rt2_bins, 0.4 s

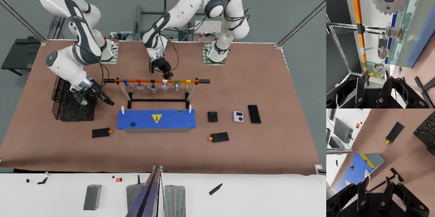R 579 -296 294, 18 35 -92, -66 -65 -37, 60. L 390 81 258, 89 45 12, 17 -6 -98, 58. Camera 868 27 1050, -31 0 -95, -1 100 0

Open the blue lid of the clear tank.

0 135 137 123 158 124 111 82 128 128 128 128 128 128 86
